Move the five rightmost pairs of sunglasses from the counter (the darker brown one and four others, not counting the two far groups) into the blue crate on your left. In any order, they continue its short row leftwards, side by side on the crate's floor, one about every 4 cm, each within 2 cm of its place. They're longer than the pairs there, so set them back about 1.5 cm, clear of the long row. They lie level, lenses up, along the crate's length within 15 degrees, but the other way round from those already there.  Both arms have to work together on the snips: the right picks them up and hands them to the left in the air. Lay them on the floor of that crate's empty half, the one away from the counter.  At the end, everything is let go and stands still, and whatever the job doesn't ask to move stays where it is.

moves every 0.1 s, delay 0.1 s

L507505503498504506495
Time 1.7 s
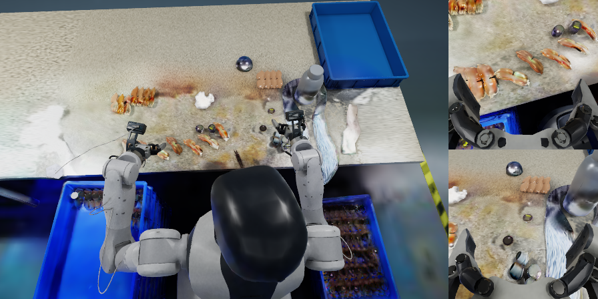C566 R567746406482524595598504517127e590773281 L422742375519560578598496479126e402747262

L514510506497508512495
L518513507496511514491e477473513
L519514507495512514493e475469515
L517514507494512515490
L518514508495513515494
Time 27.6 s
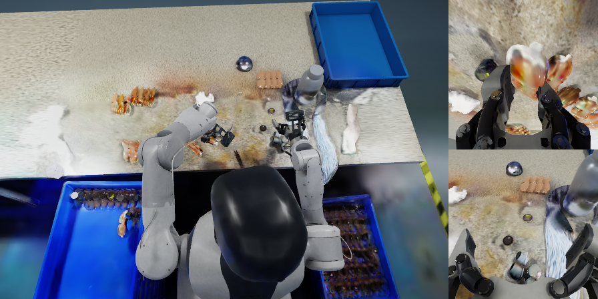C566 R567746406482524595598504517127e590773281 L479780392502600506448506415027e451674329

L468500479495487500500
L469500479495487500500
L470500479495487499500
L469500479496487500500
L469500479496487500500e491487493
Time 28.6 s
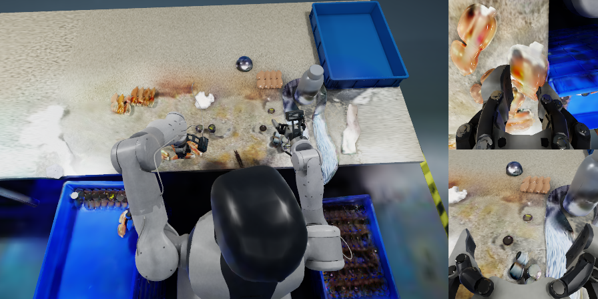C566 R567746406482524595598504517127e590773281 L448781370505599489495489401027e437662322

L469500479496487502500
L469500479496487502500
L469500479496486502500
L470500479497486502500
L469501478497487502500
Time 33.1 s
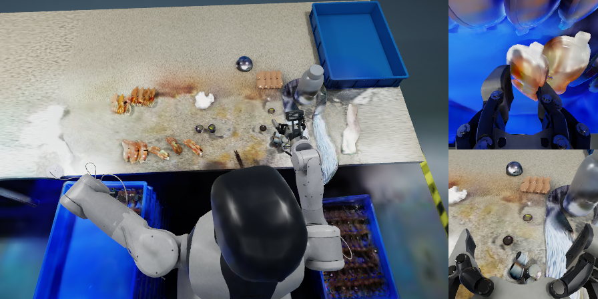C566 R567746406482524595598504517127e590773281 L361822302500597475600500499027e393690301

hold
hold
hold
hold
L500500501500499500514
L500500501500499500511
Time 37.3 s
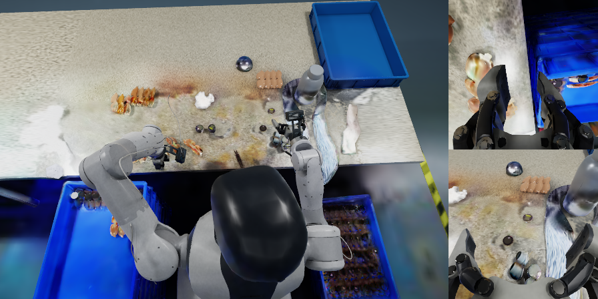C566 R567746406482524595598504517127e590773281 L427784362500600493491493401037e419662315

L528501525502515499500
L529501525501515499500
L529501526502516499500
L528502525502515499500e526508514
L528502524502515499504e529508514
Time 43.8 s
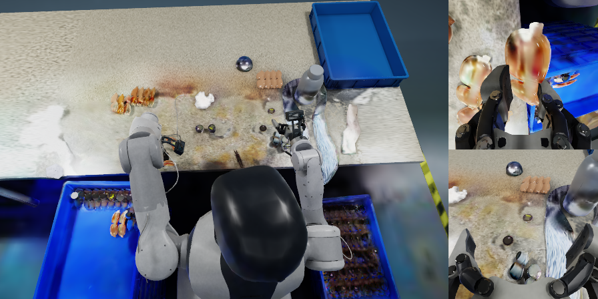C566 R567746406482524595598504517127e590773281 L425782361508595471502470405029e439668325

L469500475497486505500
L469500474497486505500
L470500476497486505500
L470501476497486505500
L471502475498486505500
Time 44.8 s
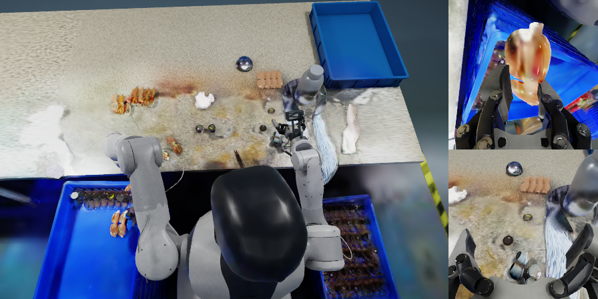C566 R567746406482524595598504517127e590773281 L395784337508595470554470421029e436669325

L471506474500486505500
L472507474501485505500
L472507474501485505500
L471507474501486505500e479502494
L472508475502486505500e476501492
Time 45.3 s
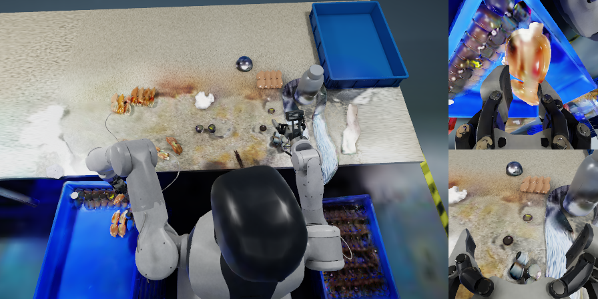C566 R567746406482524595598504517127e590773281 L380788325506596473574478437029e430672325

L474508476503485504500
L474508476504485504500
L472509474503485505500
L473510474504484504500
L473511475505484504500e471502485
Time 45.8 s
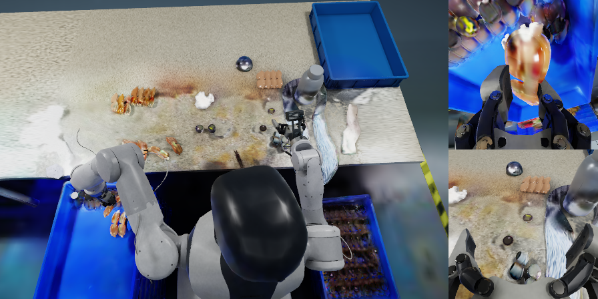C566 R567746406482524595598504517127e590773281 L367792314505598483590488458029e420674321

L474513477505483504500e469503482
L477515481506483503500
L480520484506486503500
L481525482505487502500
L485530485505486502500
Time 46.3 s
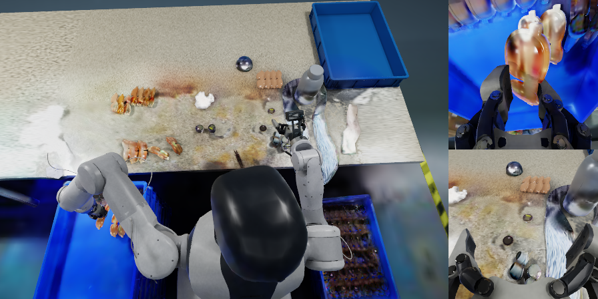C566 R567746406482524595598504517127e590773281 L355801304502600493599497483029e407679314

L487532488506486502500e475519482
L494520493503492500500e483510486
L498518497502495500500
L498521502502497500500
L499522496501497499500
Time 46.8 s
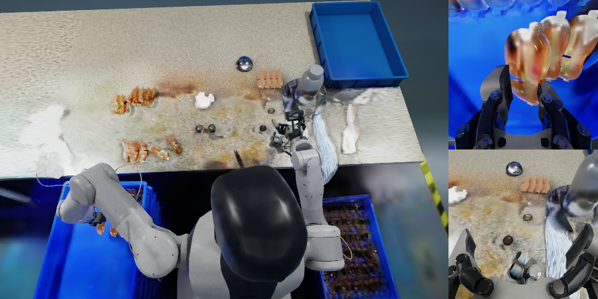C566 R567746406482524595598504517127e590773281 L351813301500600499600500498029e400686309

L498514498
L499511499
L500511500
L501511500
L501509500
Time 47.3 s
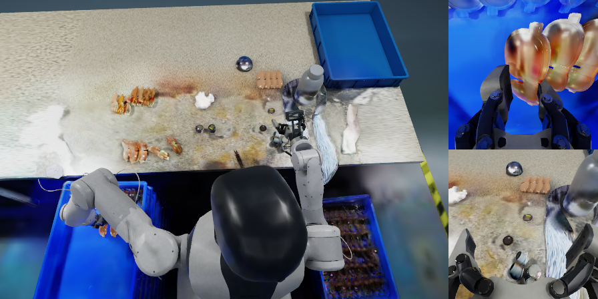C566 R567746406482524595598504517127e590773281 L351819300501600500600499499029e397692307

L500508500
L500507500
L500507500
L501507500
L500505500
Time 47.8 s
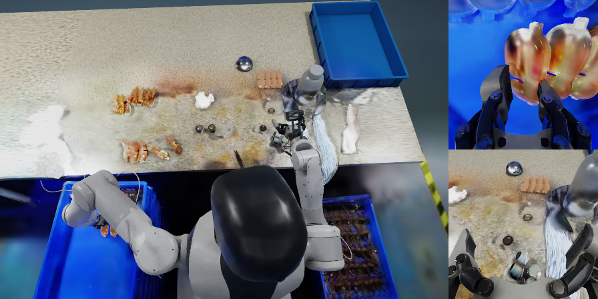C566 R567746406482524595598504517127e590773281 L351822300501600500600499499029e397695307

L500503500
hold
hold
hold
hold
L501500500500500500514
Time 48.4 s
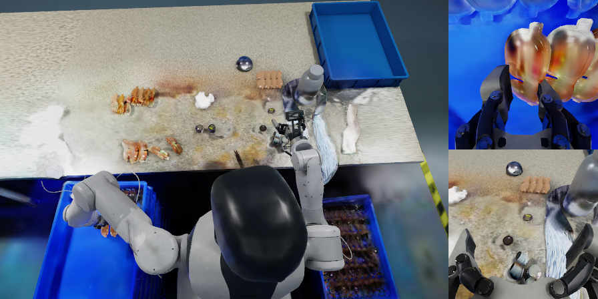C566 R567746406482524595598504517127e590773281 L351823300501600500600499499029e397696307

L500500500500500500509
L500500500500500500505
hold
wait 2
L500486500
L500473500
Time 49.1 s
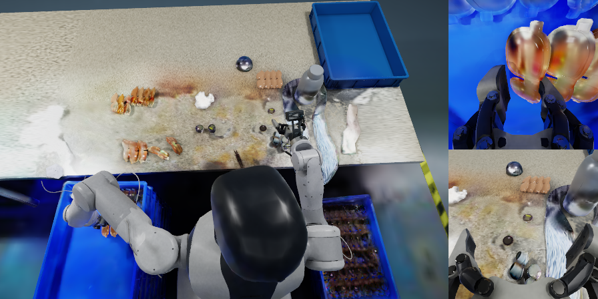C566 R567746406482524595598504517127e590773281 L351822300501600500600499499038e397695307

L500462502500507501500
L500459501500514501500
L503460505501517500500e510465502
L505463507500517500500e511466501
L511471515501517500500
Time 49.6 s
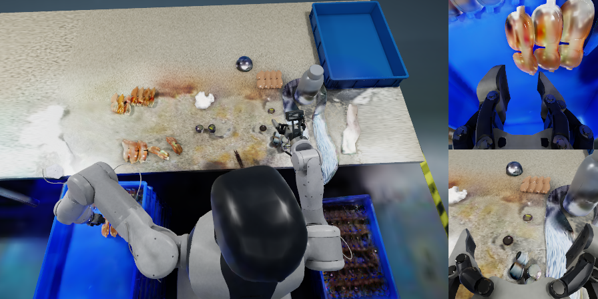C566 R567746406482524595598504517127e590773281 L352803301501600499597499476038e402680310

L514478519501518501500
L519484521500518500500
L521486523500518500500
L522488525501517500500
L524489526501517500500
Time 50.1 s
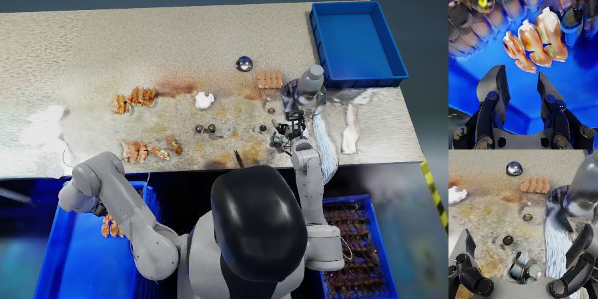C566 R567746406482524595598504517127e590773281 L360795311500600499586500449038e410671313

L524490526500517500500
L525490527500517499500
L524490527501517499500e516486502
L524490527501517500500e515486501
L525491527501517500500
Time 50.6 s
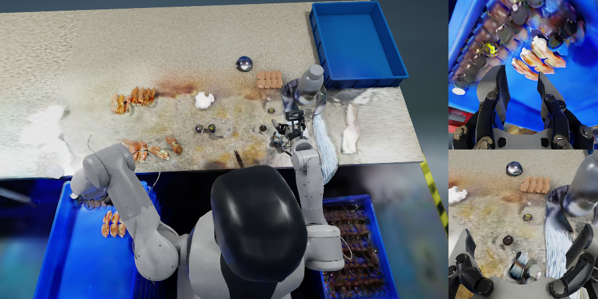C566 R567746406482524595598504517127e590773281 L372790325500600499564500423038e420665317

L525492527500517500500
L525492526500517500500
L525493527500517499500
L525494527500517499500
L524494528501517500500
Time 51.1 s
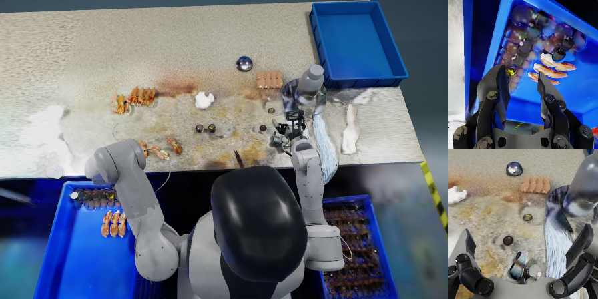C566 R567746406482524595598504517127e590773281 L384786337500600499538499408038e429661319

L524495528501518500500
L524496528501518500500e510496501
L524497528501518500500e509497501
L525497529501518499500
L526497529500518500500
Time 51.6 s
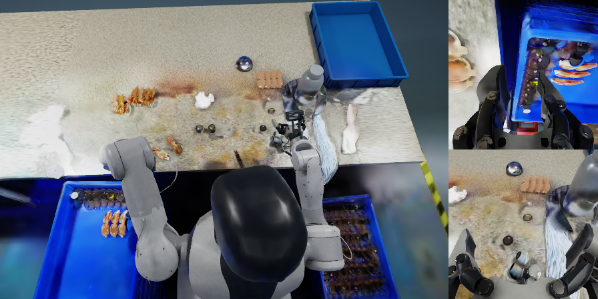C566 R567746406482524595598504517127e590773281 L396785351500600499507499400038e435660321

L525499528500517500500
L525500527500517500500
L524501527501517500500
L525501527501518500500e506506504
L525502527500518500500e505507504
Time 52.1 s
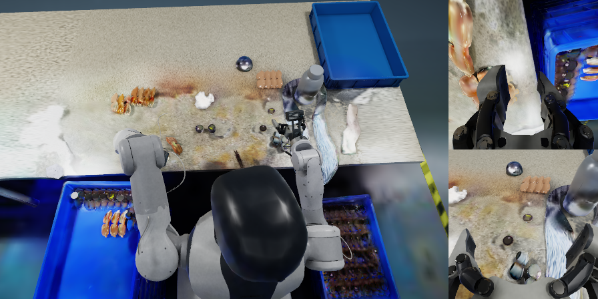C566 R567746406482524595598504517127e590773281 L408784364499600500476499403038e442663323

L526502528500517499500
L525502527500517499500
L524502527500517500500
L525502527500517500500
L525502527501517500500
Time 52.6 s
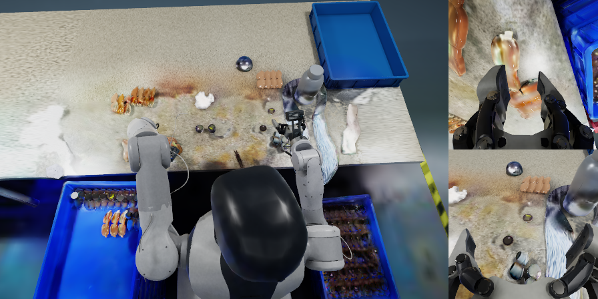C566 R567746406482524595598504517127e590773281 L418785376500600499451499413038e446667326

L524501527501517500500
L515501516500510500500
L513501515500509500504
L513502515500510500500e500510503
L515501517500511500500e500510503
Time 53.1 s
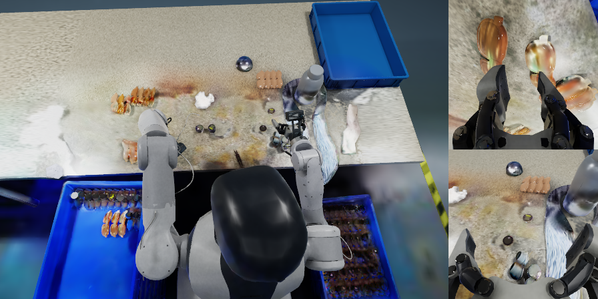C566 R567746406482524595598504517127e590773281 L427785386499600500433499426039e450672328

L511501510500506499500
L508501508500505500500
L508501507500505500500
L508501508500505500500
L506501506500504500500
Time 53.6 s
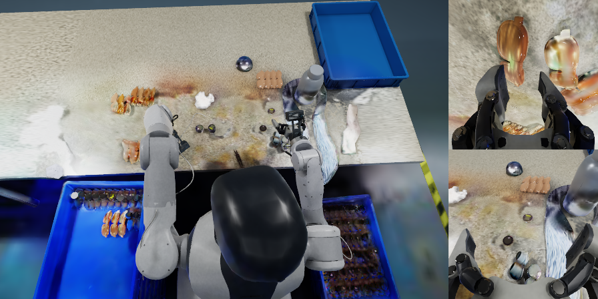C566 R567746406482524595598504517127e590773281 L432786391500600500424499435041e450676329

L506501506500504500500
L505501505500504500500
L505501505500504500500
L505500505500504500500
L504500503
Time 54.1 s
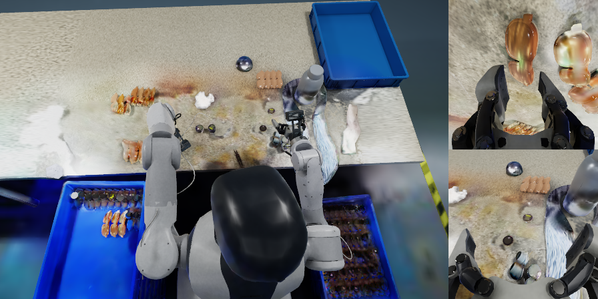C566 R567746406482524595598504517127e590773281 L434786393500600500421499439041e451678330

L502500501
hold
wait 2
L501509500
L501515500
L501516499
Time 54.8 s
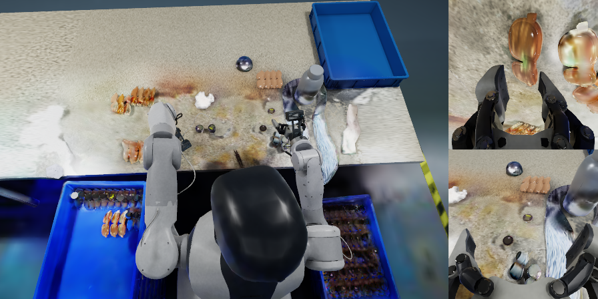C566 R567746406482524595598504517127e590773281 L435787394499600500420499441041e451679330

L501512500500501500500
L500510501
L500508500
L500507500
L500507501
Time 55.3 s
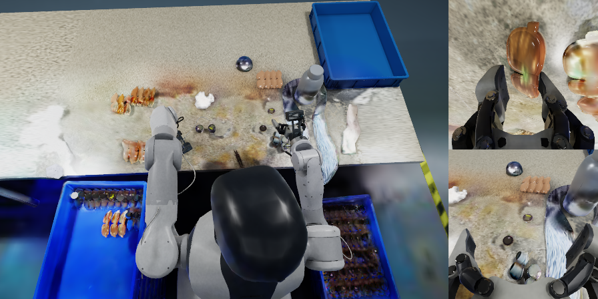C566 R567746406482524595598504517127e590773281 L435793394499600500419499441041e451684331

L500507501500501499500
L500507500
L500504500
L500502500500500500494
L500500501500500500494
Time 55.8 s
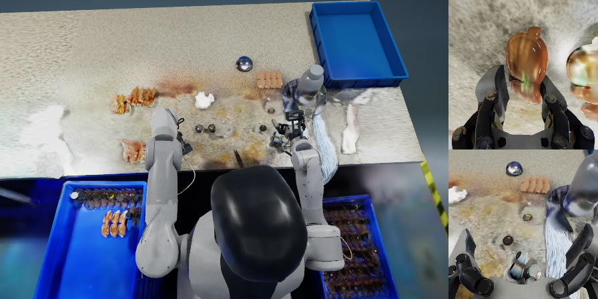C566 R567746406482524595598504517127e590773281 L436796394500600500418500442039e450686332

L500500500500500500489
L499500500500500500489
L499500500500500500489
L499500500500500500489
L500500500500500500494
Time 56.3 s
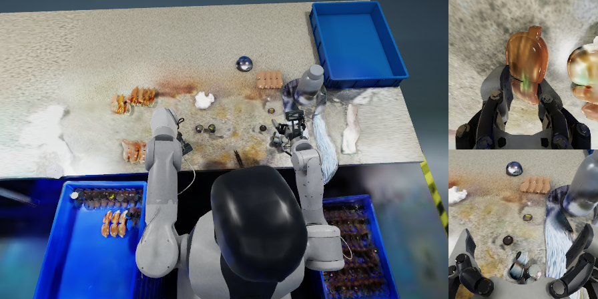C566 R567746406482524595598504517127e590773281 L436796394500600500418500442028e450686332

L500500500500500500494
L500500500500500500494
L500500500500500500504
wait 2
L500486500499498500500
L500473500498496500500
L495465498498491500500
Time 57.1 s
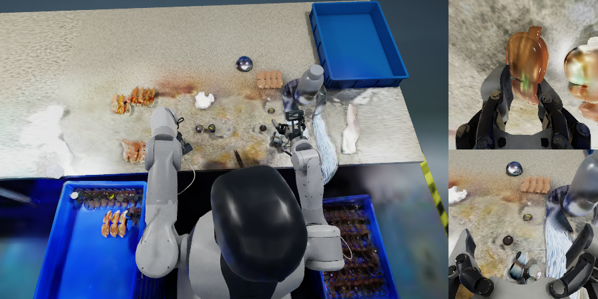C566 R567746406482524595598504517127e590773281 L436791393500600498420499440028e450684331

L491466494497485499500
L484478486496482499500
L480488482496481500500
L476497476495481500500
L474498476496483500500e480488495
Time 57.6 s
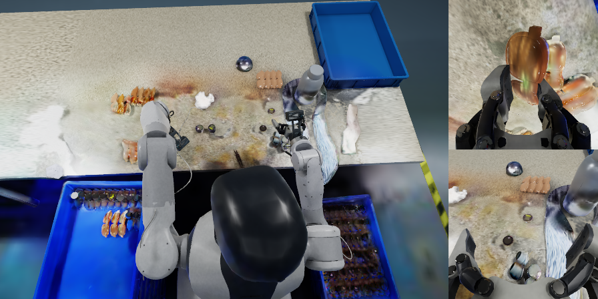C566 R567746406482524595598504517127e590773281 L428782386503600491441495419028e446675329

L472499475496483501500e479488494
L476499475496483500500
L476499475496484501500
L473499474496484502500
L473499474497483502500
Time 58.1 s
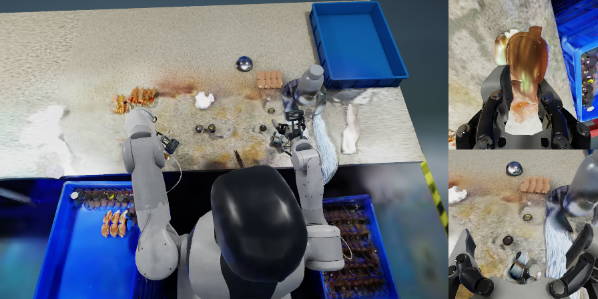C566 R567746406482524595598504517127e590773281 L415782374505599485467488406028e438671326

L473499474497483502500
L473499473497483502500
L474499474497483502500
L473499474497484502500
L473500474497484502500
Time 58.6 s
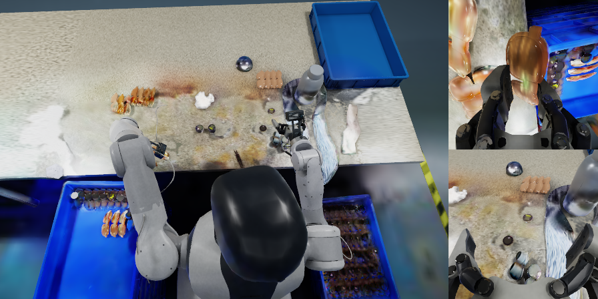C566 R567746406482524595598504517127e590773281 L402782361506598482497482402028e432668323

L473500473498483503500
L473500473498483503500
L473501473498484503500
L473502474498484503500
L473502474498483504500
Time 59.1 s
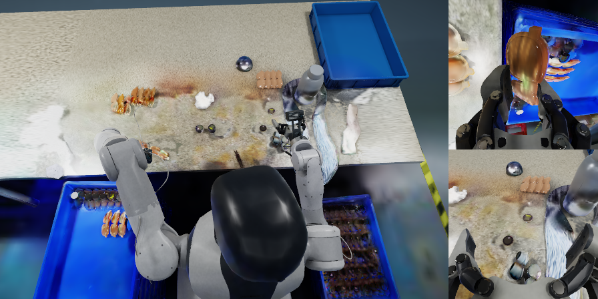C566 R567746406482524595598504517127e590773281 L390783349507598481523480405028e427666321

L473502474499483504500
L473504473499484504500
L473504472499483503500e493505499
L473505473500483503500
L472506472500484504500
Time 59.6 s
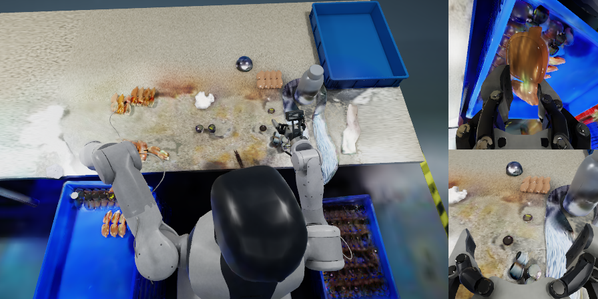C566 R567746406482524595598504517127e590773281 L376785336507598483554482418028e421668319

L473507472500484504500
L474508472500483504500
L474509472500483504500
L474509472500484503500
L473509473501484503500
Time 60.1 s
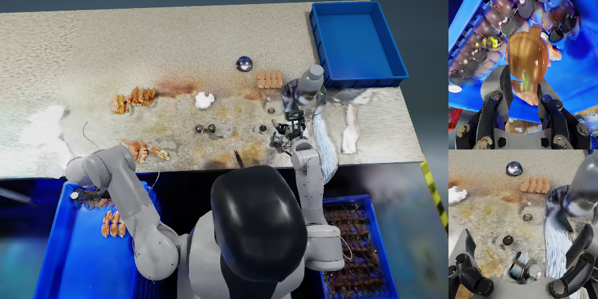C566 R567746406482524595598504517127e590773281 L364789323506599486577487437028e415672317

L473509474502483504500
L474510474502482504500e478507487
L474511474502481503500e476507484
L477514478504482503500
L478516480503483503500
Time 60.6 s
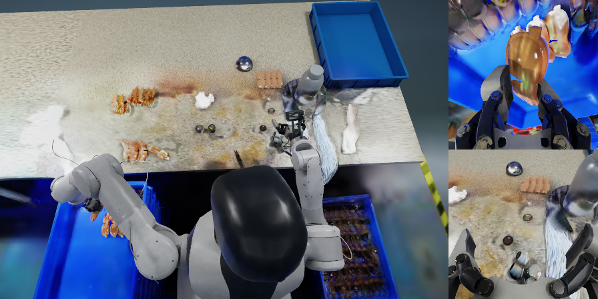C566 R567746406482524595598504517127e590773281 L351795311503600493593495465028e405677311

L480520479502484502500
L481524480503485502500
L485529484503485502500e478519481
L487532487503484501500e478520479
L494520496503490500500
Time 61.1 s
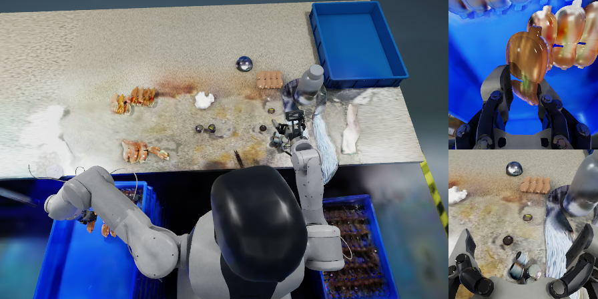C566 R567746406482524595598504517127e590773281 L342807302501600498600499493028e397686305

L497518498501496500500
L497520500501497501500
L497522497501497500500
L499513498e493509491
L499511499e494506492
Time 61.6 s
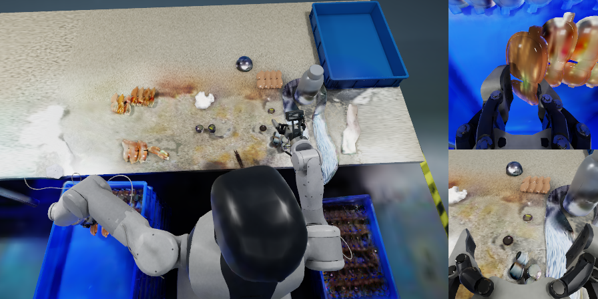C566 R567746406482524595598504517127e590773281 L341815300500600500600500499028e393693301

L500511503
L500511502
L500509500
L500507500
L500507500
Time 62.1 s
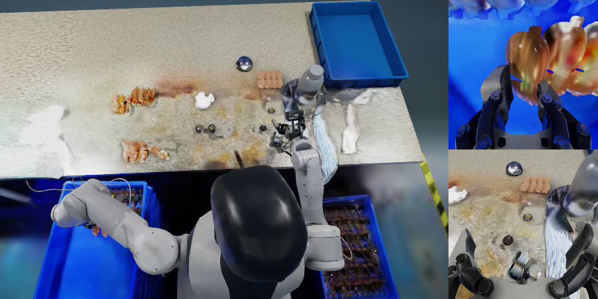C566 R567746406482524595598504517127e590773281 L341820301501600500600499499028e391697299

L499507500
L499507500
L500504500e497501495
Le497499495
L500500503
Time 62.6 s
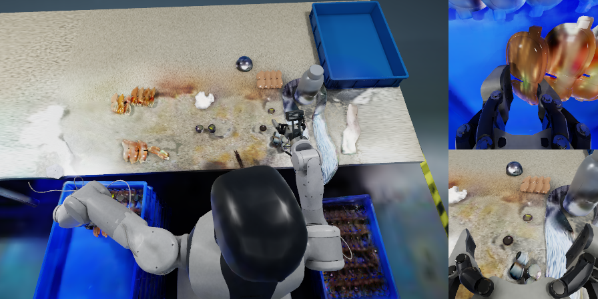C566 R567746406482524595598504517127e590773281 L341823300500600500600500499028e391699298

L500500503
hold
hold
hold
L501500500500500500514
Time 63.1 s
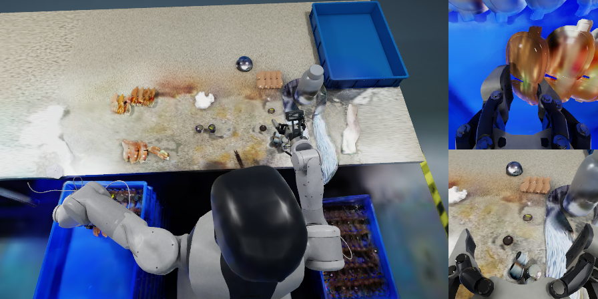C566 R567746406482524595598504517127e590773281 L341823301500600500600500499028e391699298

L500500500500500500510
L500500500500500500507
hold
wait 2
L500487500
L500473500
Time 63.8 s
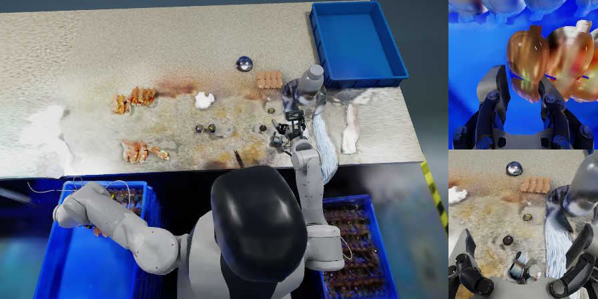C566 R567746406482524595598504517127e590773281 L341822301501600500600499499037e391697298

L499461501500506501500
L500457500500513500500
L504458506501516500500e506460499
L507462510501516500500e509463500
L514471518502517500500
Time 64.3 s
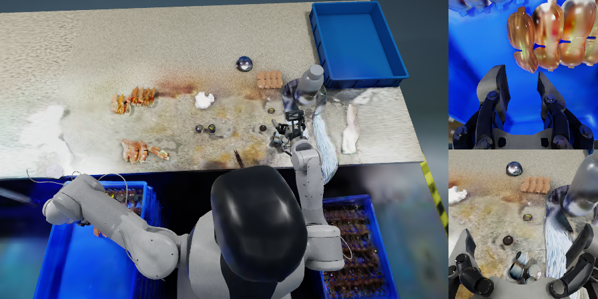C566 R567746406482524595598504517127e590773281 L342803302501600499597499477037e394681300

L517478520501518500500
L521485522500517500500
L521487524500516500500
L523489526500515500500
L524490527501515500500
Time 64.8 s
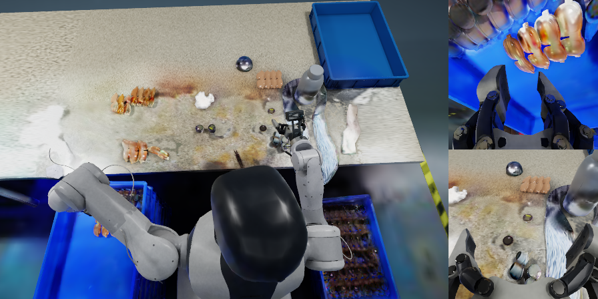C566 R567746406482524595598504517127e590773281 L352794313500600499586500448037e401670304

L525490526501516499500e513485505
L524490525501515499500
L524490527501515500500
L525490527500516500500
L525491527500515499500
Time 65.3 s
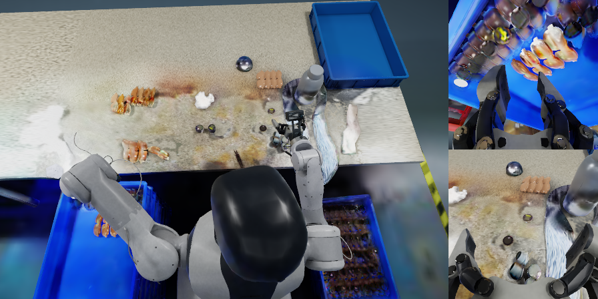C566 R567746406482524595598504517127e590773281 L362790324500600499570500429037e407665307

L524492527501515499500
L525493527501515500500
L525494527501515500500
L525495527500516499500e510495503
L525495526500516499500e508496503
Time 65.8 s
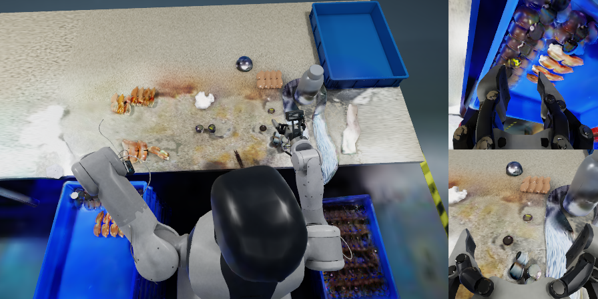C566 R567746406482524595598504517127e590773281 L375787338500600499545499411037e415661312

L525495529501515500500
L525496529501516500500
L525497528501516500500
L524498527501516500500
L525499527500516500500
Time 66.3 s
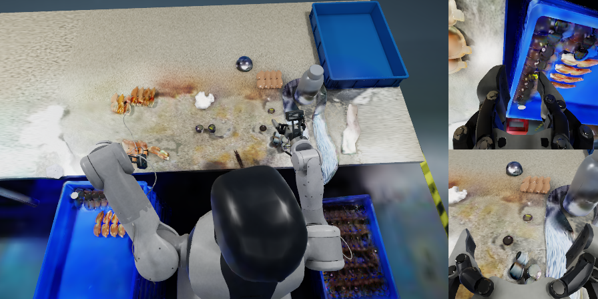C566 R567746406482524595598504517127e590773281 L386785351500600500518500402037e421661315

L525500527500516499500
L525501527500516499500e506505506
L524501526500515500500e506506506
L525501527501515500500
L525502527500516500500
